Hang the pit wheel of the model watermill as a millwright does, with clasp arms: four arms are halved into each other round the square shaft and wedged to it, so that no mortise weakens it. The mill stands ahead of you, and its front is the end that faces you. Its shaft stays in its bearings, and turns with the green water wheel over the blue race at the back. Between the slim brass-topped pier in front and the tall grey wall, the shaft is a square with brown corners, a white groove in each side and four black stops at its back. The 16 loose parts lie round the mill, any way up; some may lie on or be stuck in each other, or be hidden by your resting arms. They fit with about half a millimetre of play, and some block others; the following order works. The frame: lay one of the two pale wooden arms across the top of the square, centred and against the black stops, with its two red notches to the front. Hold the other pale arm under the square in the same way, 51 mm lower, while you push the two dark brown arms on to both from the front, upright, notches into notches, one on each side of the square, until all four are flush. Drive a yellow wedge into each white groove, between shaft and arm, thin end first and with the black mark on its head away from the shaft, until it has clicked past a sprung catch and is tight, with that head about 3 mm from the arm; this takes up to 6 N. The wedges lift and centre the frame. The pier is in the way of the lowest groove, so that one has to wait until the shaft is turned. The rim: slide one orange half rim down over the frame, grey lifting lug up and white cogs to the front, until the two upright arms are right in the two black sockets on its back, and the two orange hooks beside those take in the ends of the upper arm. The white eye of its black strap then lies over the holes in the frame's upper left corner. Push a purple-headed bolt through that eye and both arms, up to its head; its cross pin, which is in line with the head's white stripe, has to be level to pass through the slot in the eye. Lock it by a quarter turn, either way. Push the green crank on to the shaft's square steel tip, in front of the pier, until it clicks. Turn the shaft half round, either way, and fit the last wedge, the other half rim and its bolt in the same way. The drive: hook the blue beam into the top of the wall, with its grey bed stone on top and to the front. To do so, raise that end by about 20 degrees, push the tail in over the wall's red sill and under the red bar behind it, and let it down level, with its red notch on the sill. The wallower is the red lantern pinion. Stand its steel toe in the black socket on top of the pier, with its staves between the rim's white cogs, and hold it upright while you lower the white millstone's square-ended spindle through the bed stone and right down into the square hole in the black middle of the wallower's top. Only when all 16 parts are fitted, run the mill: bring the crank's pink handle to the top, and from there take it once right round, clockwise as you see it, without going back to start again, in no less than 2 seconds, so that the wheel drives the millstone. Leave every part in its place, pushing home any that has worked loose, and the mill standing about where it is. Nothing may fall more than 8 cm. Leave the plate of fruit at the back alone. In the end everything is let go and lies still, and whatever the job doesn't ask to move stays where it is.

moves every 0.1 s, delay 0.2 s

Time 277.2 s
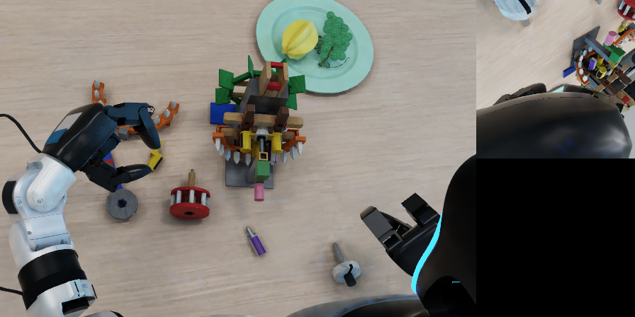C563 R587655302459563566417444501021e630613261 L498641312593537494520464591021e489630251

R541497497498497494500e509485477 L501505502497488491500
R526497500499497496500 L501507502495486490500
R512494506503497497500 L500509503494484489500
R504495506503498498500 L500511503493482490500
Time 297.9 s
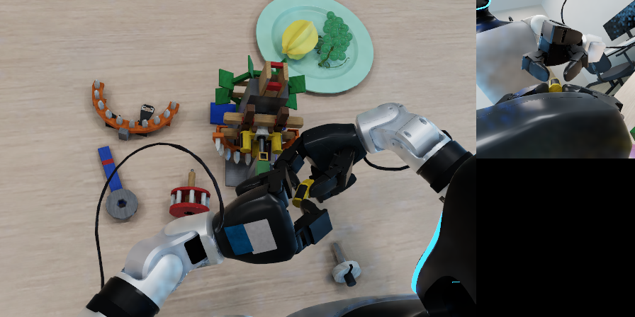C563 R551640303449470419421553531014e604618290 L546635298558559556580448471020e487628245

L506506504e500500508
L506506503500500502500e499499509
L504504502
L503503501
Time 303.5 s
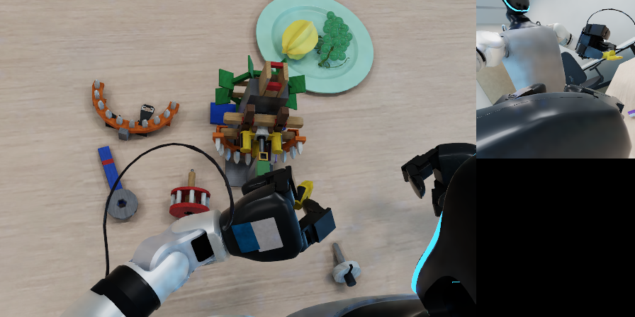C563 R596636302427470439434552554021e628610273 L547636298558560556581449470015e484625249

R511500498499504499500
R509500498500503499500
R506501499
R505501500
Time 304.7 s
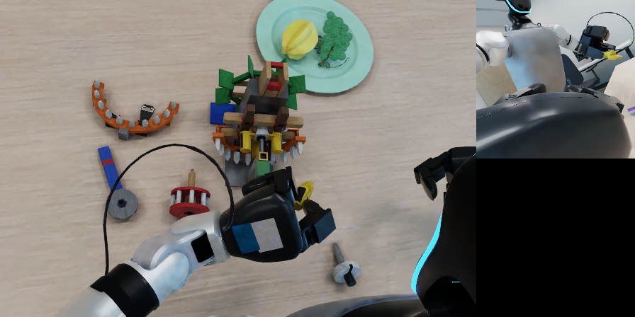C563 R600636302424471442436553556021e629609272 L547636298558559556581449470014e483625250

hold
L501501496502495505490
L501502491504490509490
L500505494506487513490
L499506502507487514490
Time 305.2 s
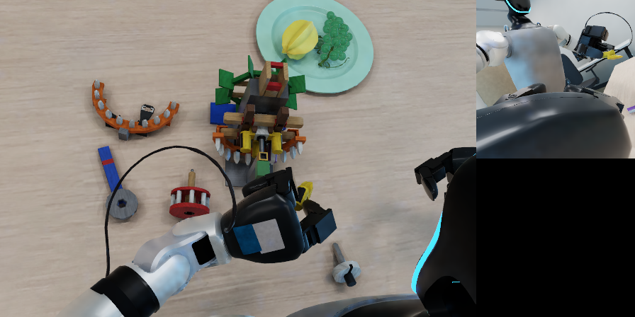C563 R600636302424471442437553556021e629609272 L547637296552562559585453475014e483625248

L498508510509487514490
L496509513509487514490
L494509518510488514490e492487531
L492510522511488514490
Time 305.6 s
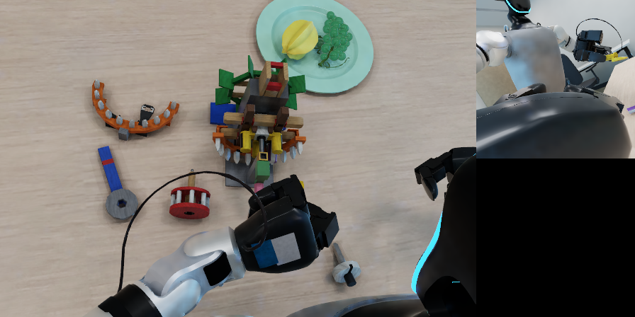C563 R600636302424471442437553556021e629609272 L546639299531563571594470485014e484624250

L490514527511488511490
L489520524508489509490
L490520518505492507490
L493516517504496505490
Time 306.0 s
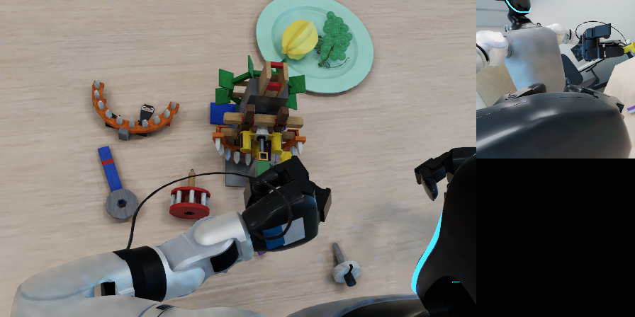C563 R600636302424471442436553556021e629609272 L544641309512555583599487494014e482619263

L496514516503498503490
L497511517503498503490
L497508515503498502490
L498505514503498501490
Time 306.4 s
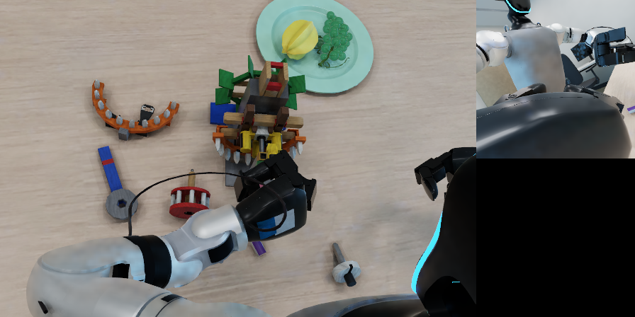C563 R600636302424471442436553556021e629609272 L542647314506553585600493497014e485620268

L499503512504499501490
L499502511504499501490e506497511
L498501511503499501490e506496513
L498504509
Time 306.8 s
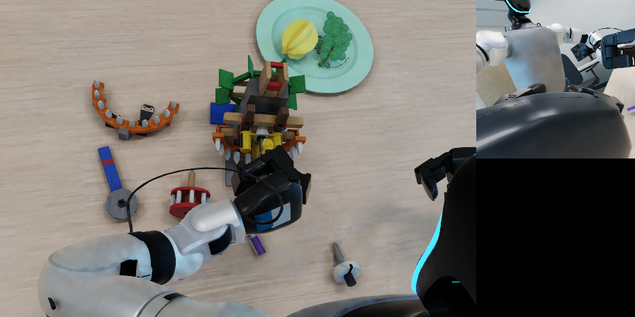C563 R600636302424471442436553556021e629609272 L542649318505550586600494498014e487620270

L498506506501499501490
L500502505
L500499504
L500498503
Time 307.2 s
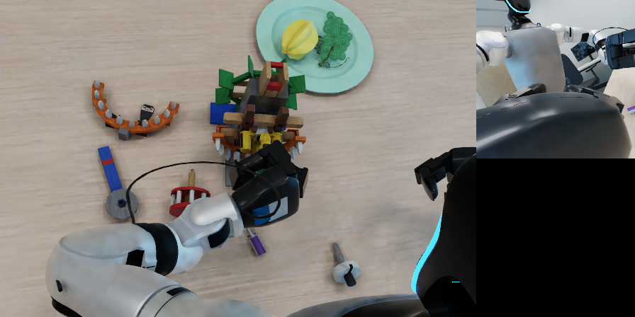C563 R600636302424471442436553556021e629609272 L541650319504550586600494499014e488620272

L500498503
L500498503
L500498503
L500498502
L501498501
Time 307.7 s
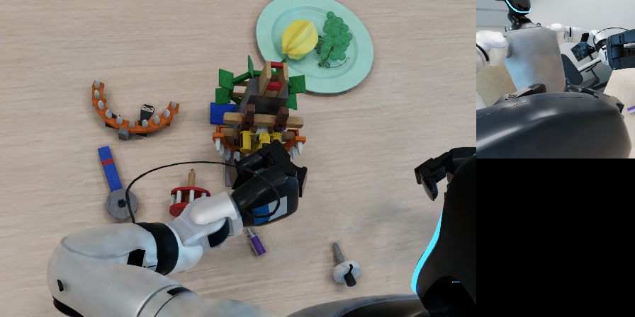C563 R600636302424471442436553556021e629609272 L541650319504550587600495499014e488620272

hold
hold
hold
hold
hold
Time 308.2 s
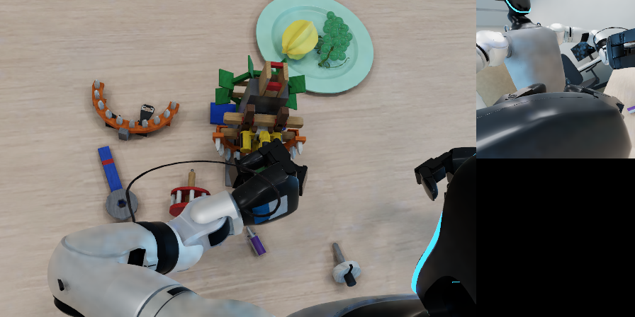C563 R600636302424471442436553556021e629609272 L541650320504549587600495499014e488620272

L500503502
L500507504
L499506504
L498504503
L498502500e501497504
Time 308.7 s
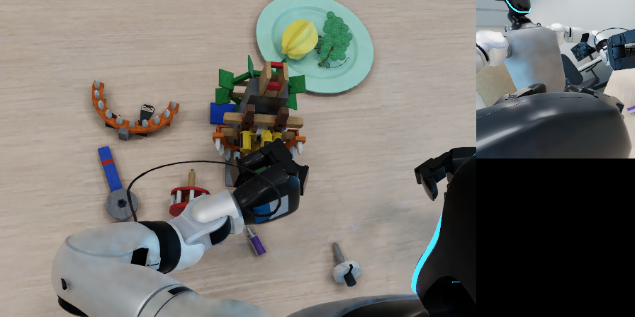C563 R600636302424471442436553556021e629609272 L542651321504548587600495498014e489621273

L499503503e502497506
L499505505
L498506503
L498504504
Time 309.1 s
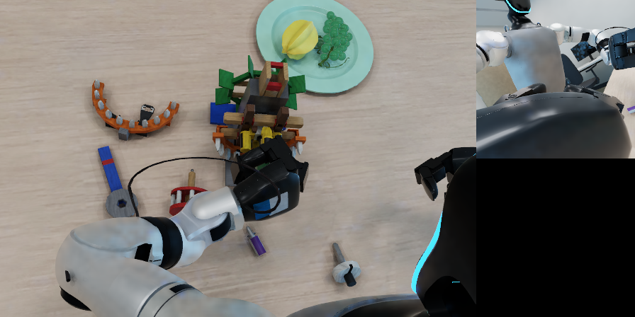C563 R600636302424471442436553556021e629609272 L542651322504548588600494498014e490620274

L498504505
L498504507
L498503508498498502490e504495509
L497502508498497502490e503494508
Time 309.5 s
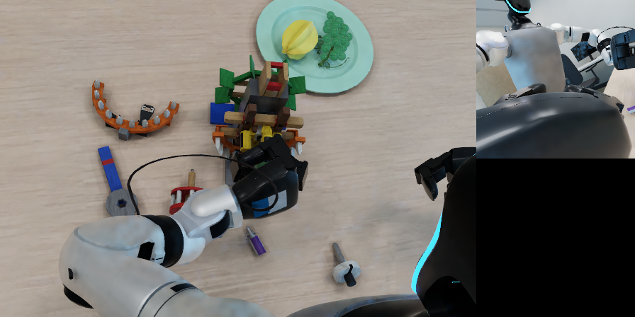C563 R600636302424471442436553556021e629609272 L542651322507548587600493496014e491620275

L495501507499496501490
L493500507500495500490
L493500507500496501490
L492500507500496501490
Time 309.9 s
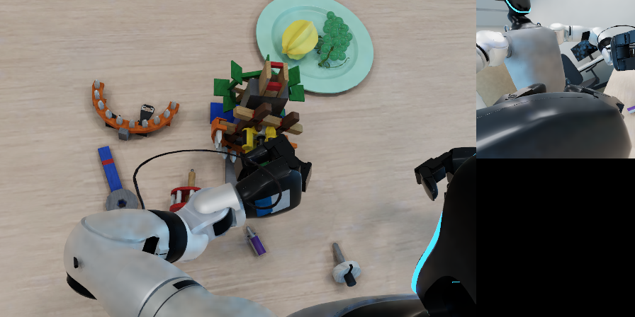C563 R600636302424471442436553556021e629609272 L544652322508549587600493494014e491620276

L492500507500496501490
L493500507500496501490
L493500507500496501490
L492500507500496501490
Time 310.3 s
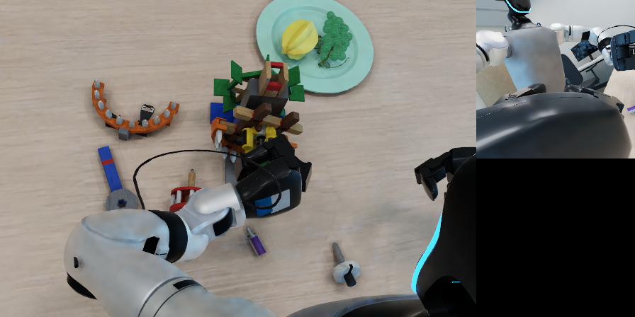C563 R600636302424471442436553556021e629609272 L544652322508549587600493494014e491620276

L492500507500496502490
L493500507500496502490
L492500507500496502490
L492500507500496501490
L494500505500497501490
L496500502
L498500500500499501490
L499500498500500500490
L499500498
L499500498500499508490
L499500497500497516490
L501501495500497522490e501478517
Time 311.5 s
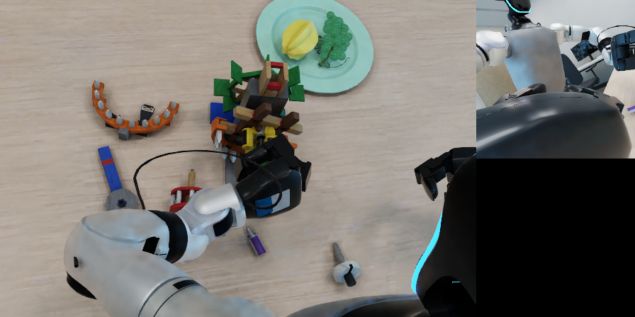C563 R600636302424471442436553556021e629609272 L543652322506550587600495496014e491618278

L501502495499497523490e504477518
L499505495498497523490
L498507495498496523490
L497508497498498516490
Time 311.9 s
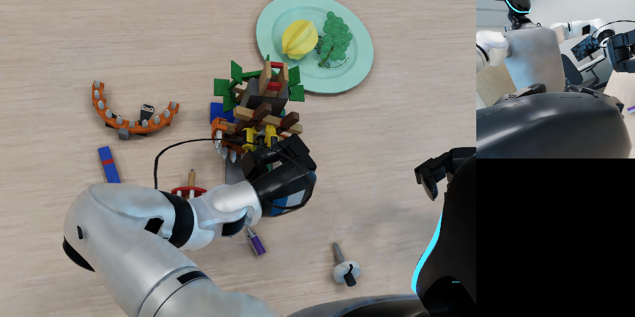C563 R600636302424471442436553556021e629609272 L544650322487549586597524501014e492612283

L498506500499499508490
L498504501e504496505
L498503501e504495505
L497503501
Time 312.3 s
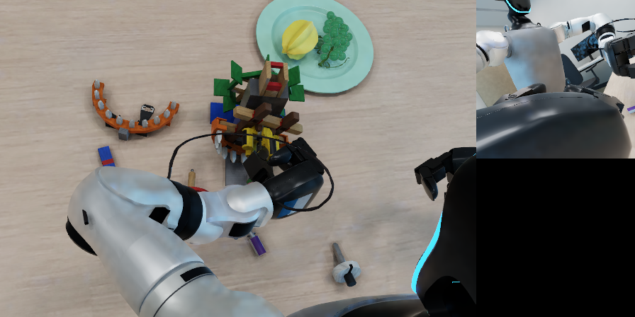C563 R600636302424471442436553556021e629609272 L544652322482548586594534501014e493610285

L497503500
L498502501
L498501501
hold
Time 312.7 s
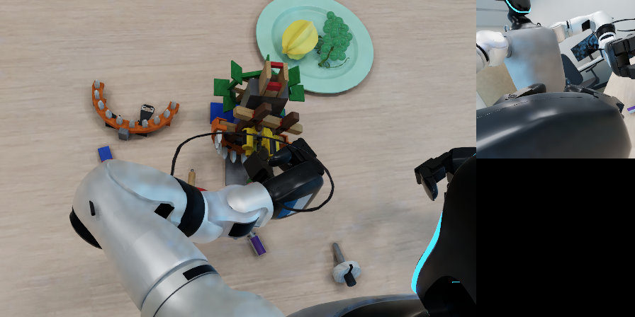C563 R600636302424471442436553556021e629609272 L544652322481548586594534501014e494609286

hold
hold
L500500501498500501490
L501500500497500501490
L501501502
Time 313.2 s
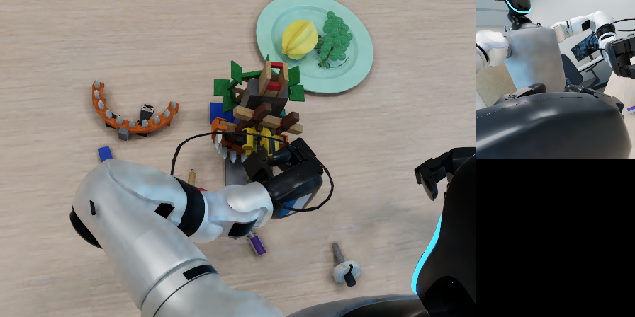C563 R600636302424471442436553556021e629609272 L544652322481548586594534501014e494609286

L501501504
L501500506
L501499508e506495506
L501499505e506495505
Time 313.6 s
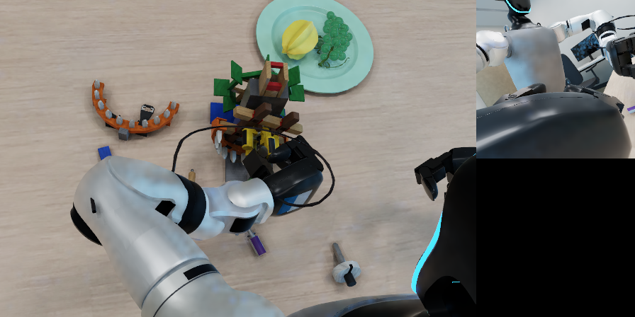C563 R600636302424471442436553556021e629609272 L544652323481550584594535500014e494608287

L499500502
hold
hold
hold
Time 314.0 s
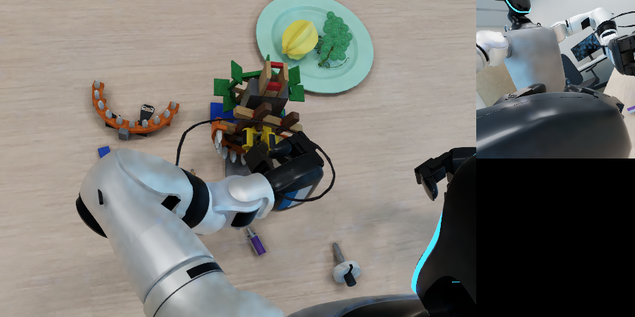C563 R600636302424471442436553556021e629609272 L544652324481550584594535500014e495607288

L500500504
L501499507
L501499510
L501499511
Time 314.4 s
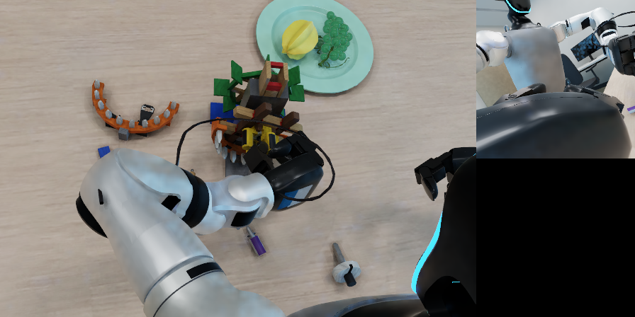C563 R600636302424471442436553556021e629609272 L544652325482551584594535500014e496607288

L501499508
L499498508501498500490
L498496507
L497495508502497500490
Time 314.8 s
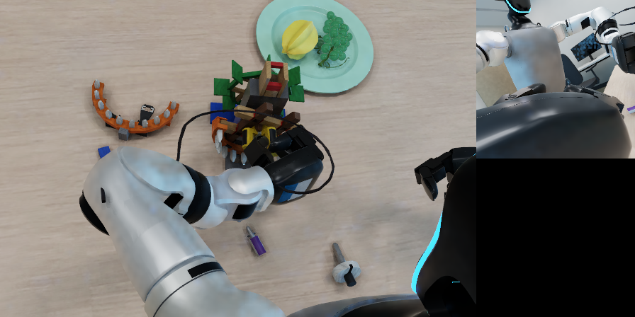C563 R600636302424471442436553556021e629609272 L544652327482551584594534500014e496607288

L496494508502497500490
L497494508502497500490e503495503
L497495507502498500490e503495503
L497495506502497500490
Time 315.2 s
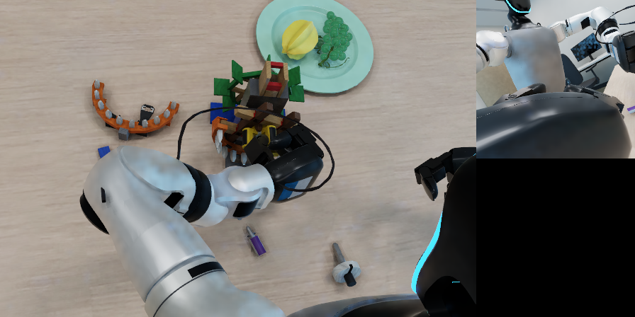C563 R600636302424471442436553556021e629609272 L544652327482551584594535499014e496606288

L497495506503497499490
L497495506503497500490
L497495506503498499490
L496495506502498500490
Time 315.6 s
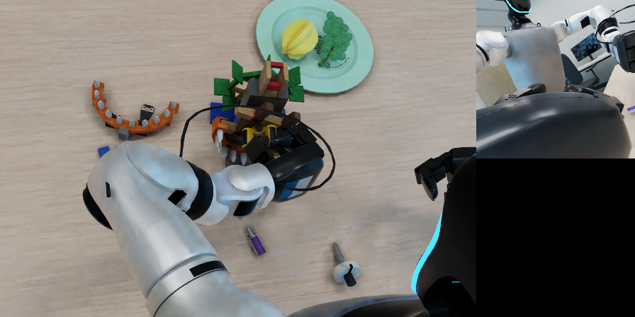C563 R600636302424471442436553556021e629609272 L544652327481551584594535500014e497606289

L497495506502498500490
L497496505
L497496505
L497496505
L497496505
L497496505
L497496505
L497496505
L497496505
L498497503
L499498502501499500490
L499499502500499500521
L498499502500499500521
L499498502501499500516
L501501498499501500511
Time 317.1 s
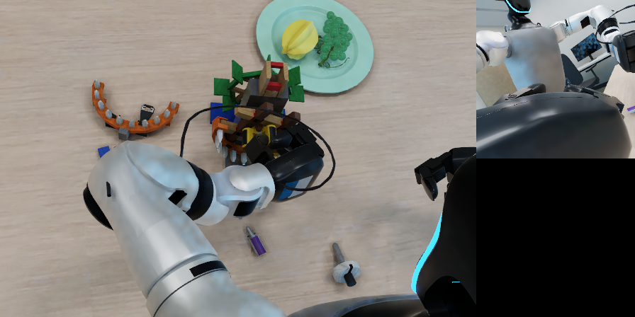C563 R600636302424471442436553556021e629609272 L544651329480550584594535502019e497605289

L502503496499502500508
L503503496498502500507
L502503496499502500506
L502503496499502501505
